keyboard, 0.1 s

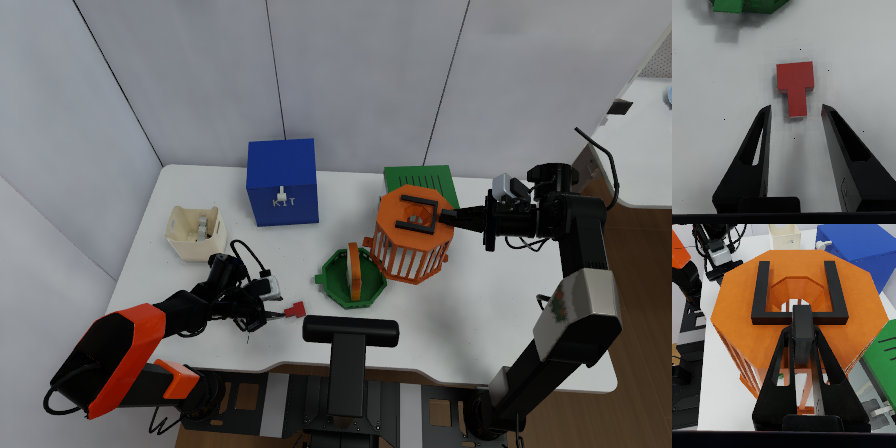R 214 616 420, -93 27 23, 24 1 97, 12. L -126 877 345, 68 70 21, 24 6 -97, 36. Camera 933, 0 84 55, 100 0 0

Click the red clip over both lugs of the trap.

R> x12 L> a2 f2 s1 q1 l1
